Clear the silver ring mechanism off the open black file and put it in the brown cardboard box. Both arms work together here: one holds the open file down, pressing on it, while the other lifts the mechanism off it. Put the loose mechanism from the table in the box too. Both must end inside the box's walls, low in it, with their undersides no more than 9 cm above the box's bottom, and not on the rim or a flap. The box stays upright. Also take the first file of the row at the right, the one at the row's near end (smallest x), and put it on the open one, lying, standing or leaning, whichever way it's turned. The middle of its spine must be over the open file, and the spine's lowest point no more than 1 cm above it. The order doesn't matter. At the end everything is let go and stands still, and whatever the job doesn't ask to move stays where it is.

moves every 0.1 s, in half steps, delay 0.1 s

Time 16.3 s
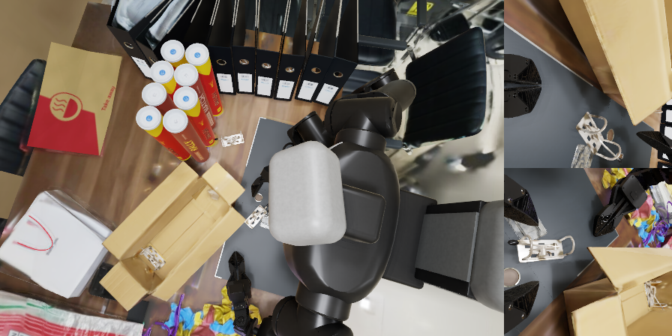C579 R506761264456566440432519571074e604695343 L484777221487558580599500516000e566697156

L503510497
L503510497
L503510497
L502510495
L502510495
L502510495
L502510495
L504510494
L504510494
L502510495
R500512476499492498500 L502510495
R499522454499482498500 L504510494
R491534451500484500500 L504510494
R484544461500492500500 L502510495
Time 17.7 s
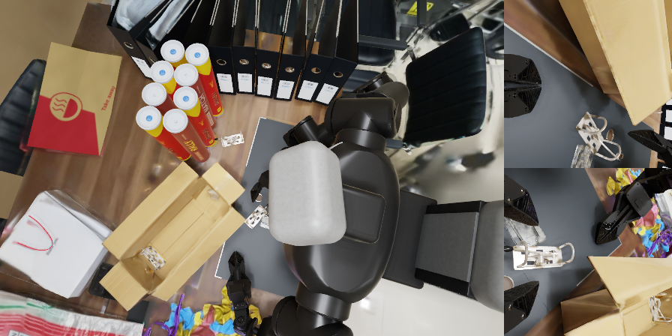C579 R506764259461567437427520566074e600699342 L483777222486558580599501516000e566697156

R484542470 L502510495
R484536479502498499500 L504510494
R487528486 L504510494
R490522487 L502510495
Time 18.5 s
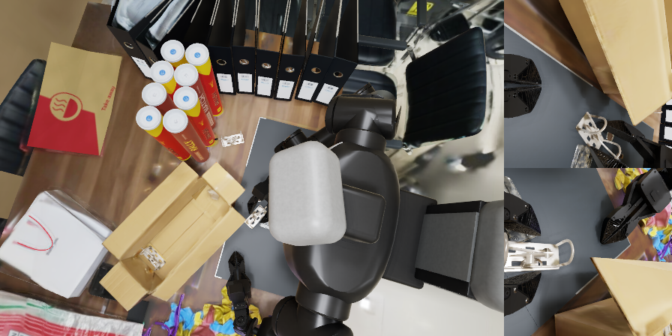C579 R502774252463568437425519564046e594706337 L483777222486558580599501516000e566697156

R500496500500500500460 L502510495
R501496502500500500460 L504510494
R498496501500500500460 L504510494
L502510495
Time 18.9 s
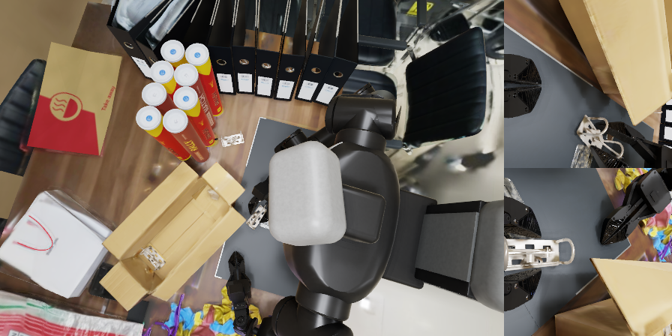C579 R502774252463568437425519564042e594705338 L483777222486558580599501516000e566697156

L502510495
L504510494
L504510494
L502510495
L502510495
L504510494
L504510494
L502510495
L502510495
L504510494
L504510494
L502510495
R516478493490496507490 L502510495
R534456487481494511490 L504510494
R547428492465494509490 L504510494
R543398494452496511490 L502510495
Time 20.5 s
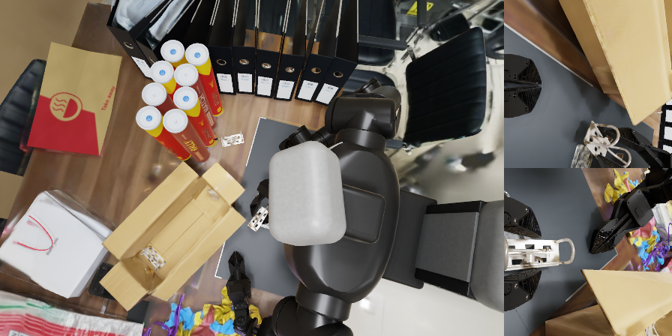C579 R505766250461558428422522559042e598701341 L483777222486558580599501516000e566697156

R514388516445508501490 L502510495
R496384524440516488490 L504510494e494494487
R457386531442524478490 L504484498e503484483
R439392530445526470490 L506460499500500500500
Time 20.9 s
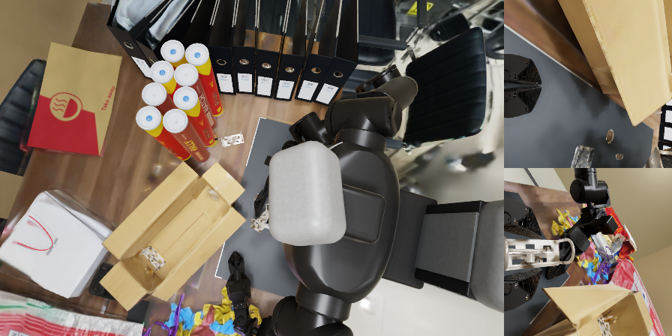C579 R506741251456524413427547550042e605693344 L483777221486558580599500517000e566696155

R414398524450526468490 L502434490502502504500
R402410520455524463490 L498430477502502504500
R381430510466518463490 L494444459498502505500
R371448501476514461490 L496460447495502504500
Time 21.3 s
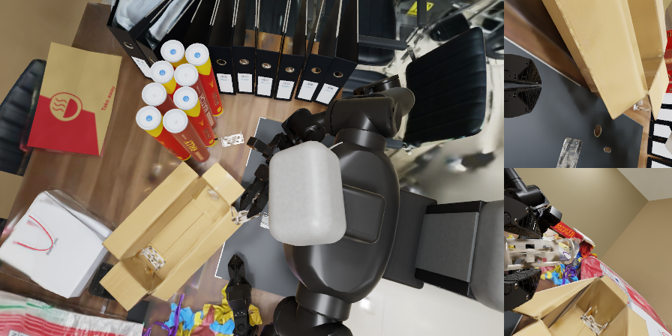C579 R490722255445508417453580538042e601700338 L484765219486557581599502516000e569691152

R361476488493510466490 L497474449
R360500478506504469490 L495480456495500502500
R372520464517500475490 L497490475
R384534458524498480490 L500496491
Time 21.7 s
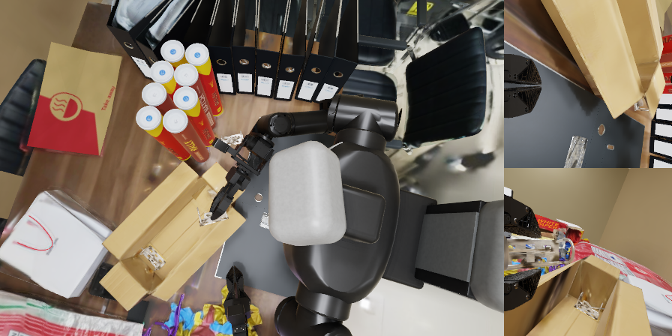C579 R463721252443521420479590539042e577714331 L483760210485559579599504515000e570687149

R416536459523498487490
R439530466521498493490
R471520480512498497490e454494505
R491504491e482494515
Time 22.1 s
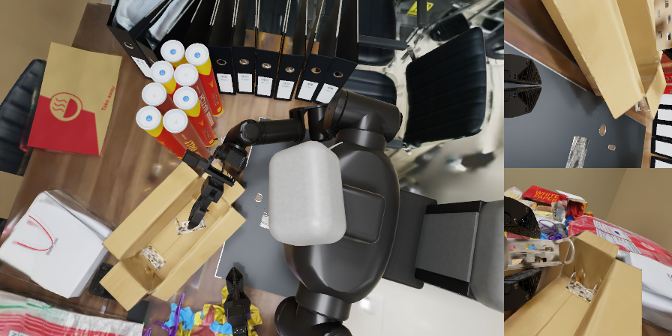C579 R447727246446537425486585552042e555717327 L483760209485560579599504515000e571686149

R504508498
R501506497
hold
hold
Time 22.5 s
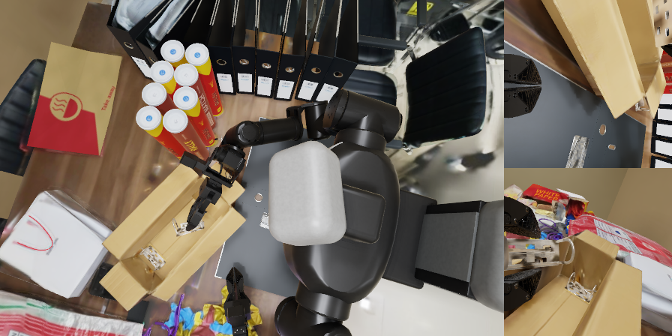C579 R446727245446538425486584552042e553716328 L483760209485560579599504515000e571686149

hold
hold
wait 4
R480516489510500498490
R459532477520498495490
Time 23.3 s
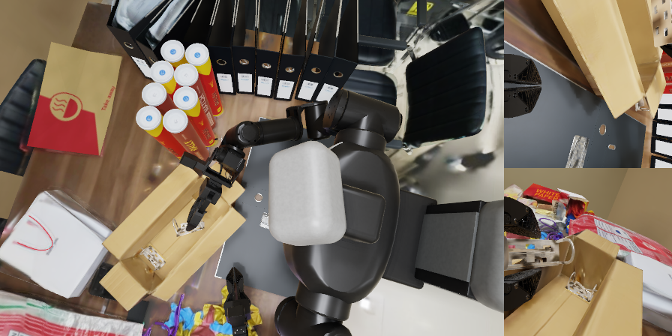C579 R446729245446540425487583554042e551716328 L483760209485560579599504515000e571686149

R440546459530496498490
R430560453536498501490e401478481
R433574449539498504490e410474481
R440584455543498507490
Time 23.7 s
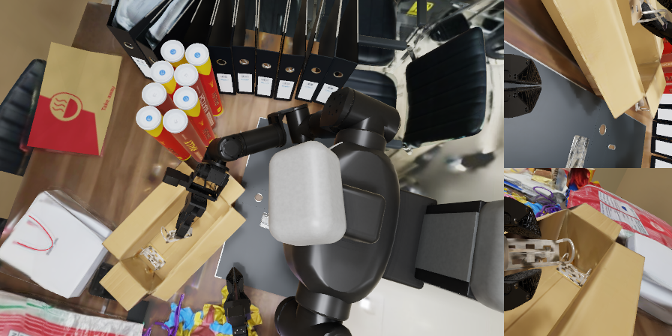C579 R433740238447555436488570570042e537714323 L483760209485560579599504515000e571686149

R446588459537498509490
R451588461532500512490
R464584470523500507490e459480472
R478572471513500505490e465482481
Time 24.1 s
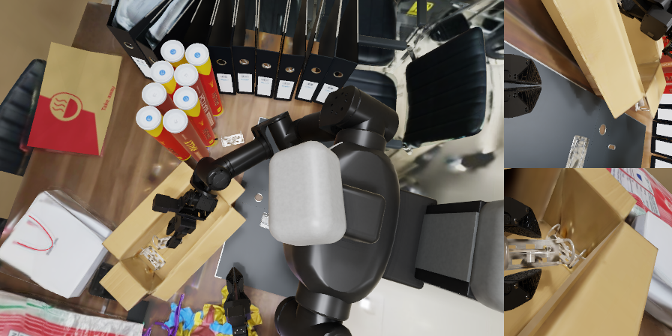C579 R422757231442565451484550585042e525710315 L483760209485560579599504515000e571686149

R480558485511500504490
R489550485508500503490
R488536488
R493530490504500500490e479486497
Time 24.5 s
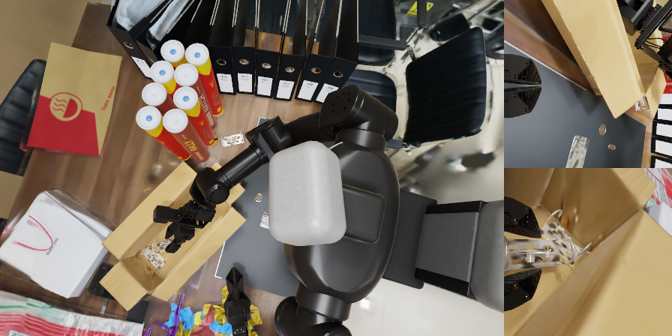C579 R418768228440566456483544588042e521708311 L483760209485560579599504515000e571686149

R496516495504500500517
R499504498503500501517
R500500500500500500515
R502500499500500500507
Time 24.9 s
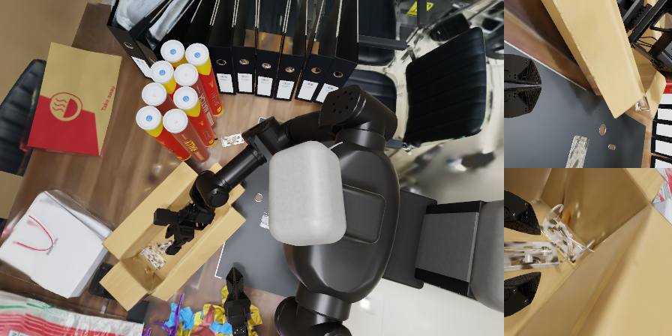C579 R417771227439567457483542589054e518706311 L483760209485560579599504515000e571686149

hold
hold
hold
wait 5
R514478511492498497500
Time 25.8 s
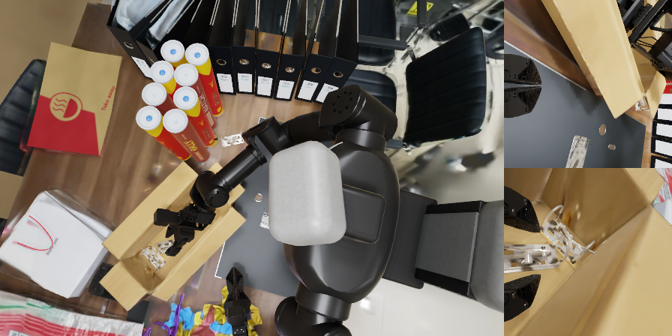C579 R417771227439567457483542589058e519706312 L483760209485560579599504515000e571686149

R527456521483496492500
R542424538485486496505
R555402543489478500505
R564394554501466508505
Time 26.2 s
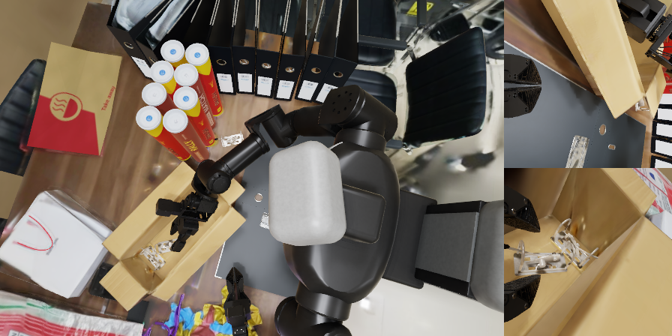C579 R425761231446565447479551584060e521706323 L483760209485560579599504515000e571686149

R568394559511458515500e498450611
R567404575523456516500
R572418586530456517500
R567434599533462514505
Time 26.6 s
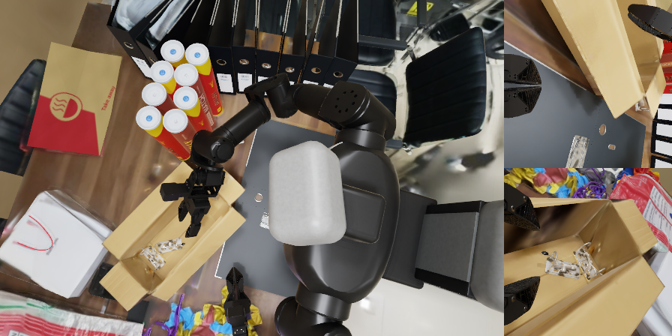C579 R441743244458568440451540578063e523697344 L483760209485560579599504515000e571686149

R563446610533468509505
R556458618531478506505
R554466623530484504500e528446562
R554482625526494499500e544454559
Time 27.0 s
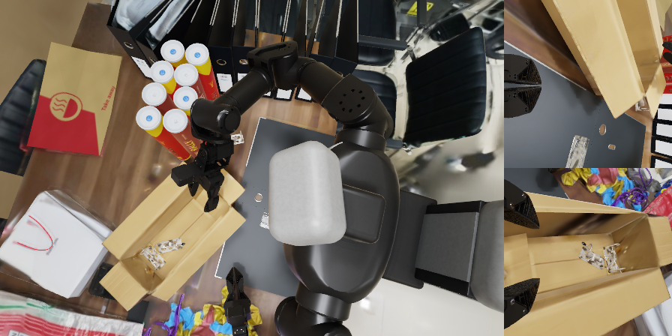C579 R455735267467579449434520573068e525683359 L483760209485560579599504515000e571686149

R552490624523502498500
R552510628522510495505
R548518625519514494505
R548536625518522492500
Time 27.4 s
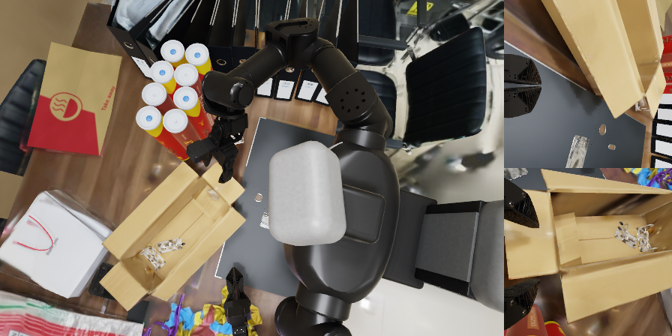C579 R466735292469588463437510577070e536675370 L483760209485560579599504515000e571686149

R546548622517528490500
R542562617516532491500
R536570613514532492500
R536582602512532492500
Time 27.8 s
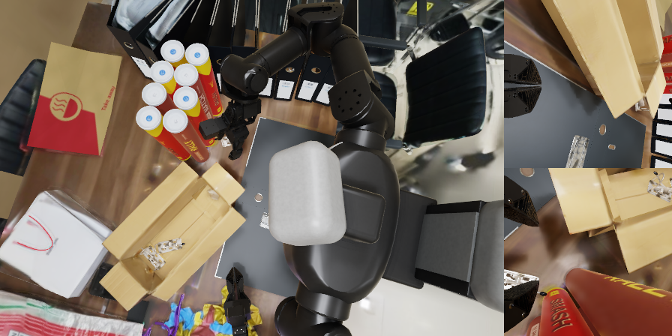C579 R474745317468593480454503589073e551669377 L483760209485560579599504515000e571686149

R531588592511532495500
R526578563506522495500
R521564541505516496500
R508532518502508499500
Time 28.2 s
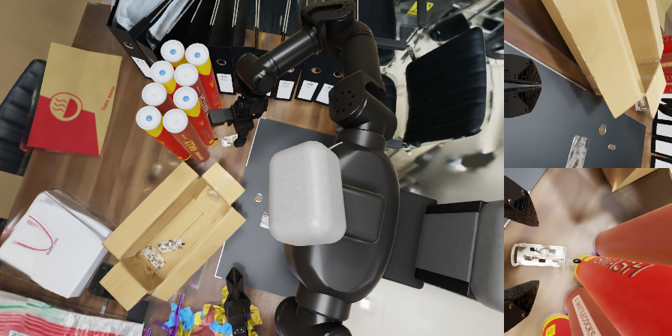C579 R478760333468594492471498596073e560668378 L483760209485560579599504515000e571686149

R508512507
hold
hold
hold
